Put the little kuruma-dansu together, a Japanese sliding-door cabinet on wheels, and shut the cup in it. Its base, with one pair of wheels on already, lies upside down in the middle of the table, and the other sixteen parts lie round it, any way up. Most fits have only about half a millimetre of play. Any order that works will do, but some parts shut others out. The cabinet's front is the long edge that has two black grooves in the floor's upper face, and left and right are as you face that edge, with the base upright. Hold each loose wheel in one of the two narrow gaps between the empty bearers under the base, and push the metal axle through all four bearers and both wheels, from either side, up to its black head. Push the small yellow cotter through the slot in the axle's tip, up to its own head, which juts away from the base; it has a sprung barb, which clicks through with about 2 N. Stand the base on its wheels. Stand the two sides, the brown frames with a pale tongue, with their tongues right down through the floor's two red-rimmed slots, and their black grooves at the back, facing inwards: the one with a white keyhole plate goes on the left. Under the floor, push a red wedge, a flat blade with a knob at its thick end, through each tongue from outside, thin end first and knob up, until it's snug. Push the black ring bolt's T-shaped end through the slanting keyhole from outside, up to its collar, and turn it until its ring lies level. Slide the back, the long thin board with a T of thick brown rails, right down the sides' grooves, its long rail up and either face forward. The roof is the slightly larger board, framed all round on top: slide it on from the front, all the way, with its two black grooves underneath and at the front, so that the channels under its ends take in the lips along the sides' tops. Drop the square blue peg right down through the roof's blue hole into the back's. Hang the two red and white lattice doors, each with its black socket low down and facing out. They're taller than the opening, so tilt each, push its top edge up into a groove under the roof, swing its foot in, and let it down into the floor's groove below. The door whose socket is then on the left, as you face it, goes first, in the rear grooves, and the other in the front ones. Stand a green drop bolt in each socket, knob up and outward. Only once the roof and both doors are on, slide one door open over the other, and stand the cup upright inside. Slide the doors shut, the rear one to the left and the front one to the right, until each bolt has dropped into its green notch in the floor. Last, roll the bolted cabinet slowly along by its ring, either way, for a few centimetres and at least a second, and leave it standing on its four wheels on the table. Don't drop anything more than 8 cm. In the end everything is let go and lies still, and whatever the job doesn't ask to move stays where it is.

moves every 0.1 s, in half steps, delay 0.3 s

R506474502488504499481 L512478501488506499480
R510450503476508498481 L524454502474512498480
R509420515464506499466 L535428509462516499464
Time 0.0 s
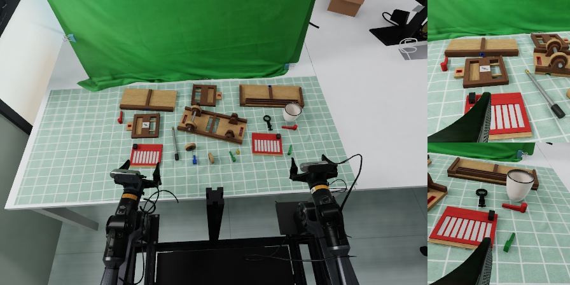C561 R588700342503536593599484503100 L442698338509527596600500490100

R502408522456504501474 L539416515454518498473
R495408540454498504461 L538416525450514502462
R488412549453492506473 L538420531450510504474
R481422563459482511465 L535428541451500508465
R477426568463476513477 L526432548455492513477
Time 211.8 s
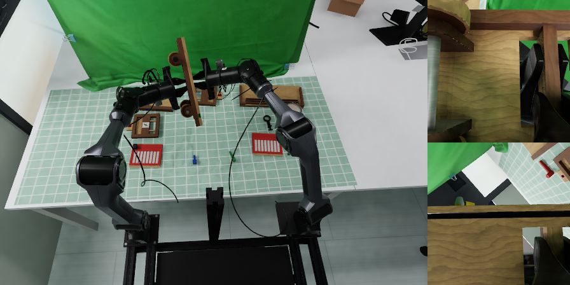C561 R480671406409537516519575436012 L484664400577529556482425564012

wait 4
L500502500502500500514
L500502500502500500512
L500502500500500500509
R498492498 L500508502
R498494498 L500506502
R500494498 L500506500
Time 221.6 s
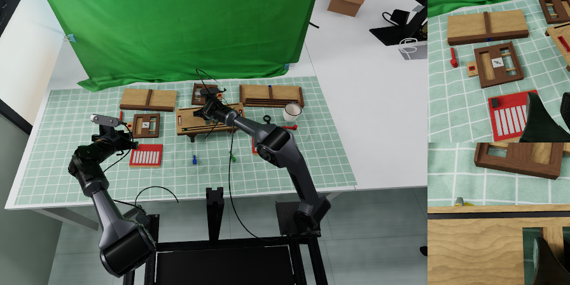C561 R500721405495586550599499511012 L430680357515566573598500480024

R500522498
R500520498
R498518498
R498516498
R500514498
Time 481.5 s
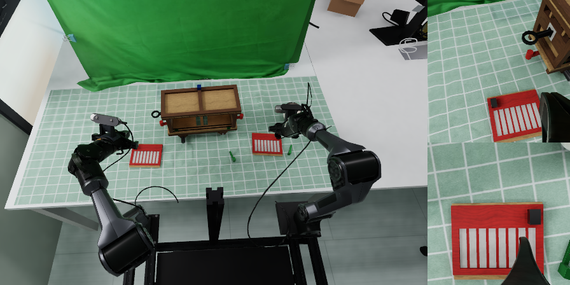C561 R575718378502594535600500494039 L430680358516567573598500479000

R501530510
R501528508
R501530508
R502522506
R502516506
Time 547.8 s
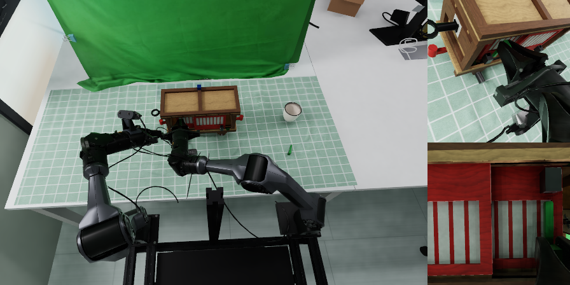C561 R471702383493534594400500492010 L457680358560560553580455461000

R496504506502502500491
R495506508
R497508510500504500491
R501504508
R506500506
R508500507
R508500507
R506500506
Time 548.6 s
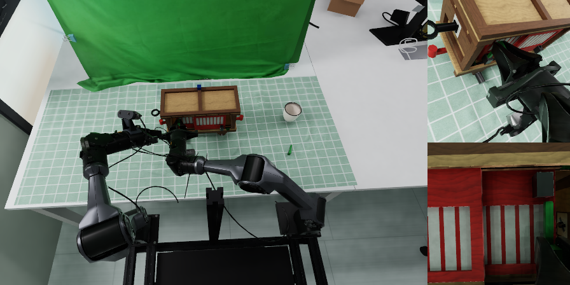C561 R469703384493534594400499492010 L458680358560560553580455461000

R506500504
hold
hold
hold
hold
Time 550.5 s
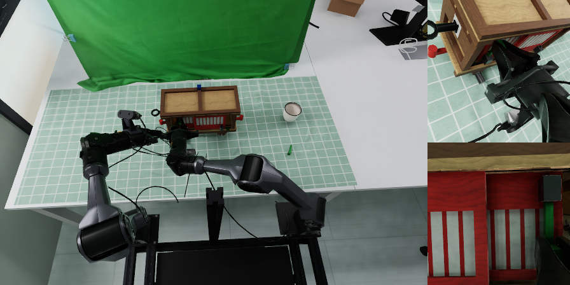C561 R470704385495532595400500494010 L458680358560560553580455461000

R498510498
R498506498
R496504498
R496502498
R496500498
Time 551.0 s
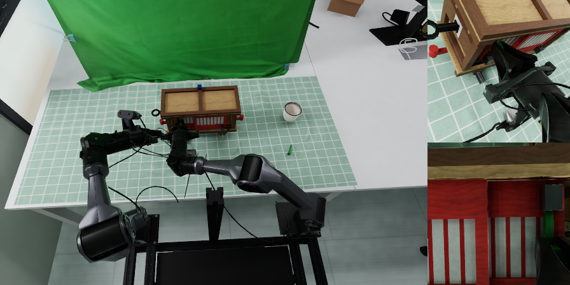C561 R471706385495532595400501495010 L458680358560560553580455461000

R496500498
hold
R498506498
R498510498
R500514500
R502516500
R500518500
R500520500
R500514500
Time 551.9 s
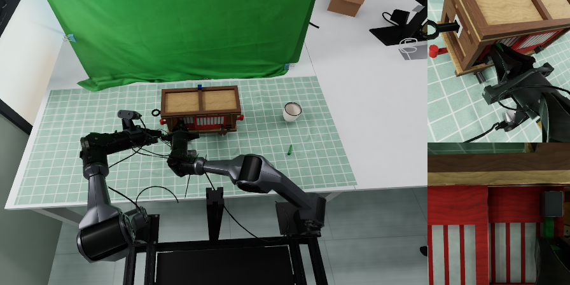C561 R471708385495532595400501494010 L458680358560560553580455461000

R500508500
hold
hold
hold
R498500498498500502514
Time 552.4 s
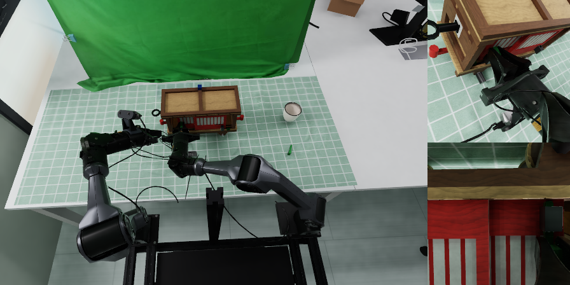C561 R471710385495532594400501494010 L458680358560560553580455461000

R498500498498500502514
R498500500498500500510
hold
hold
R500496500
R500496500
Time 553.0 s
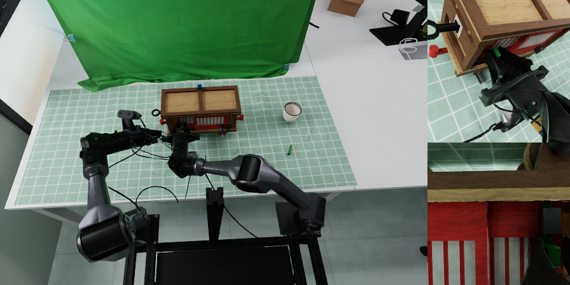C561 R471711385494533594400501494022 L458680358560560553580455461000

R500494500
R500494500
R500494502
R500494502
R500496500
hold
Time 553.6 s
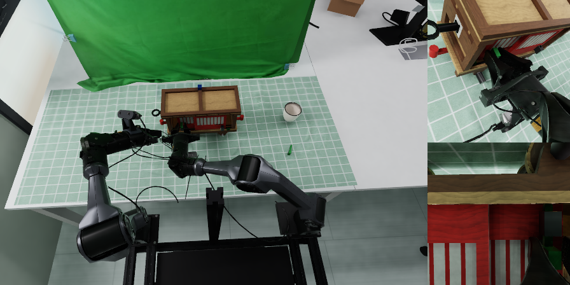C561 R471711385495534594400501494022 L458680358560560553580455461000

hold
R502490470
R503482440
R520496419481502507500
R535512410463504515500
R549532416446508524505
R552546422437508531505
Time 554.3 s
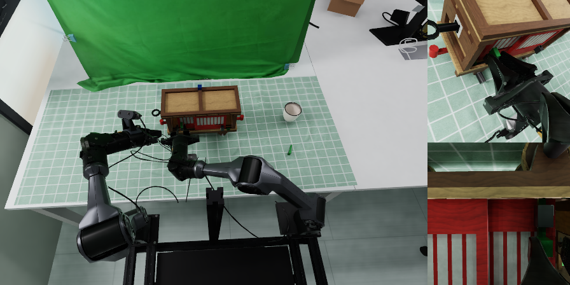C561 R471710380494535594400501493022 L458680358560560553580455461000

R548548419435510535505
R547544417435510539500
R541536415435514541500
R535532412436518543500
R525526412438520545506
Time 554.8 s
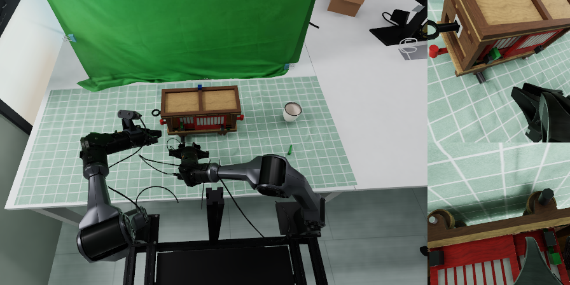C561 R480714362489565575402482501029 L458680358560560553580455461000

R519524411440522548506
R510516417442526548500
R506508422444530548500
R500500428446534548500
R497494434446536548500
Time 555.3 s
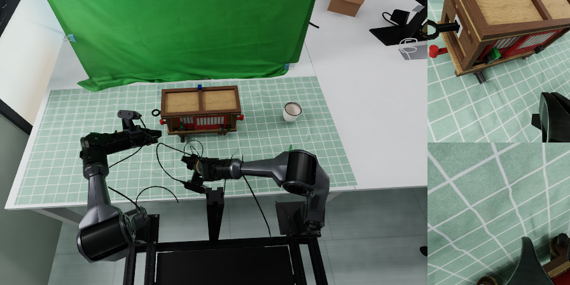C561 R487719344474586545412460526035 L458680358560560553580455461000

R494486443448538548500
R492480451450540550500
R492474469454542549500
R493470485458546549500
R503470510466554546500
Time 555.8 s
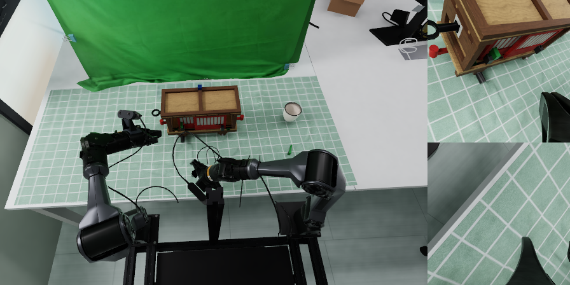C561 R487718328452586519440452564035 L458680358560560553580455461000

R512472529471560542500
R519470542475566536500
R515478535484546523500
R512488523493526513500
R507498513498512506500
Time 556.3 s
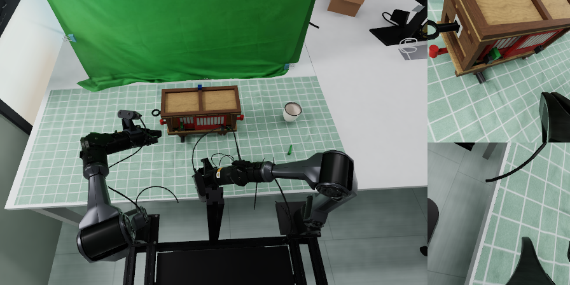C561 R487713326435574518477459588035 L458680358560560553580455461000

R507502509500508502500
R505502508
R506502506
R504500506
R504500504
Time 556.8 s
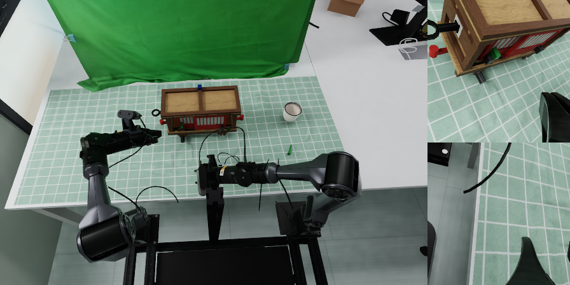C561 R488711329433570524493462592035 L458680358560560553580455461000

hold
hold
hold
hold
R493462491491502515500
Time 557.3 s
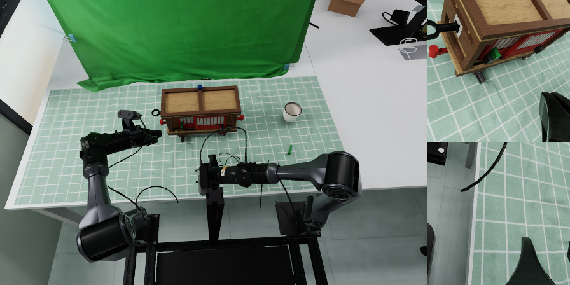C561 R489711330433570525495462592035 L458680358560560553580455461000

R485420481484510525500
R487432481484508523500
R487460483489504513500
R491488485492498503500
R493496487494496502500
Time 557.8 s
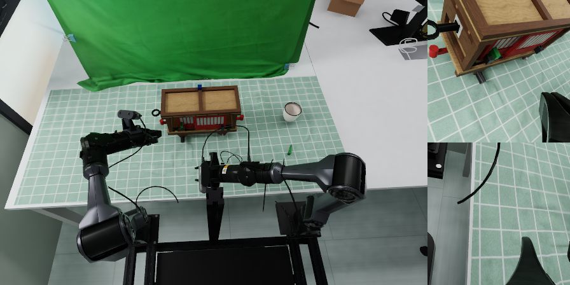C561 R488703330428564526503465594035 L458680358560560553580455461000

R493496487
R491494489
R493496491
R496498494
hold
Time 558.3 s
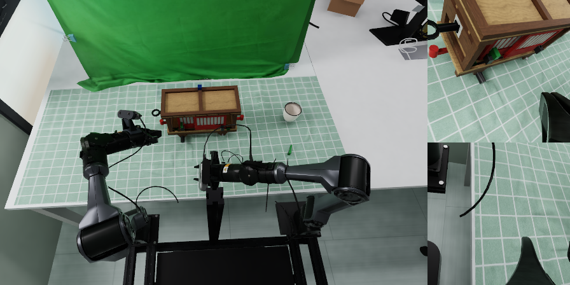C561 R487702329427563525504468595035 L458680358560560553580455461000

hold
hold
hold
R516502523493522510500
R532504547485544517500
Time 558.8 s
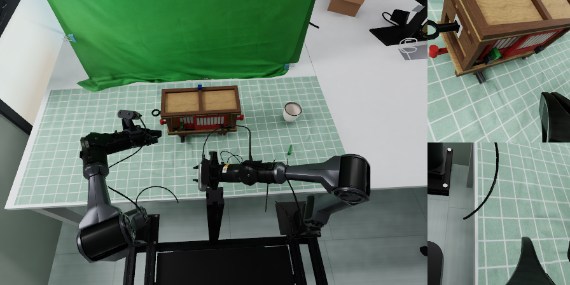C561 R487701328426564524503468595035 L458680358560560553580455461000

R553508566478562524500
R564510575478568526500
R582514583482572525500
R596518586484574519500
R614528583485578515500
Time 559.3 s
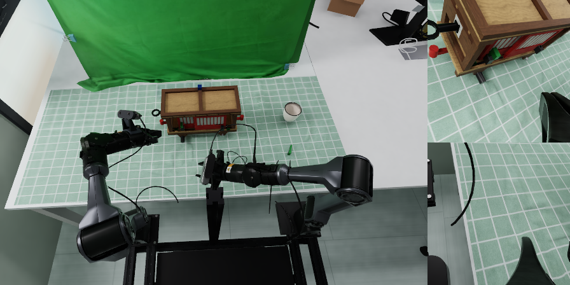C561 R493702334428560536531481593035 L458680358560560553580455461000

R626536578485578511500
R637540569487578507500
R644538561490578505500
R648536552492578505500
R653536544494576504500
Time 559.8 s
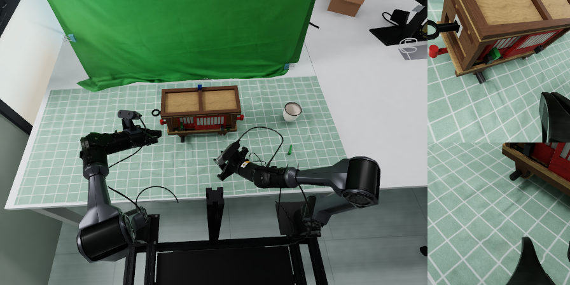C561 R513707349448559562574495567035 L458680358560560553580455461000

R658534532496574504500
R659534524498574502500
R660532512500572500500
R660530504500572498500
R661530492498570494500
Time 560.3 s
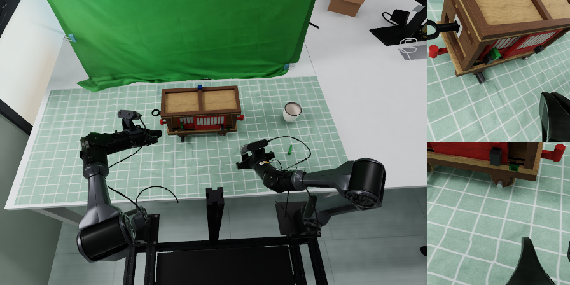C561 R539714356478562575596501527035 L458680358560560553580455461000

R660528484498570494500
R642532479496562494500
R624534476496554496500
R582524482496534496500
R549512490498518494500
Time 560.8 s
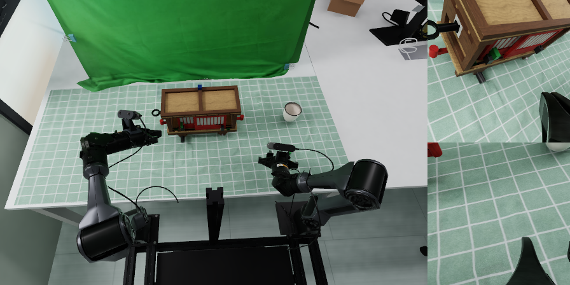C561 R570720356518564575597502476035 L458680358560560553580455461000

R527506494501508492500
R523504494501506492500
R520504496501504492500
R520502496501504492500
R514502497500502494500
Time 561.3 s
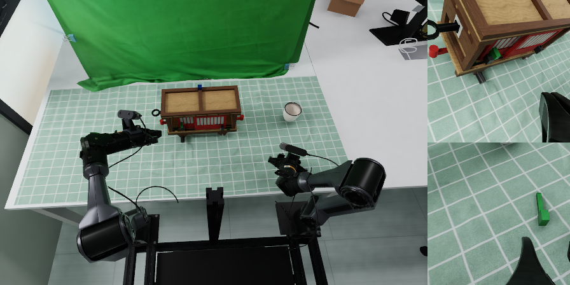C561 R578723354527565571593502463035 L458680358560560553580455461000

R508500499
R504500498
hold
hold
hold
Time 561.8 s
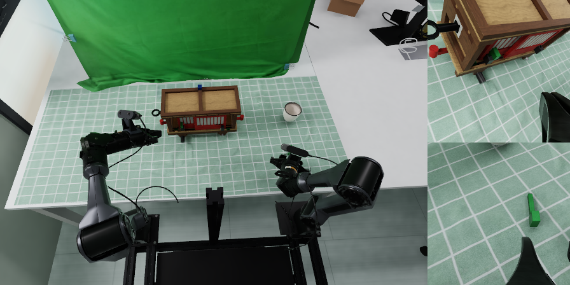C561 R581723353530564570592499461035 L458680358560560553580455461000

hold
R505510514
R510522527
R511532535
R507536537
R502526524498498506500
R500524522498498506500
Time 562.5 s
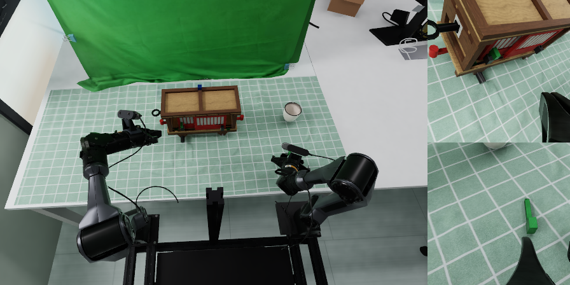C561 R583725356532563571592498460035 L458680358560560553580455461000

R500524522
R502524522
R496514520
R496510520
R498508520
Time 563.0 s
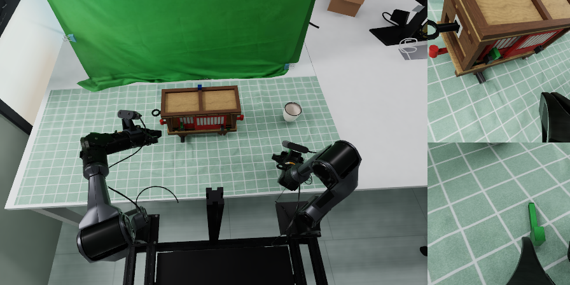C561 R585731361531564570592497461035 L458680358560560553580455461000

R500508520
R499504518
R499502518
R501502518
R501500518
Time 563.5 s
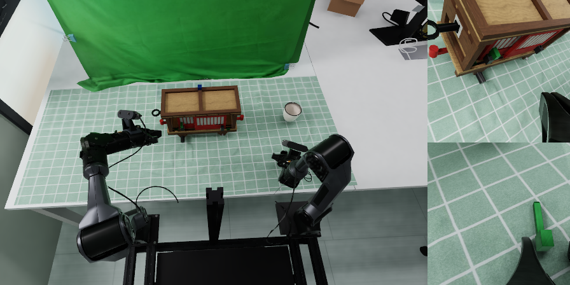C561 R585734363530566569592498462035 L458680358560560553580455461000

R501498518
R499498514
R499496512
R497496510
R497494510
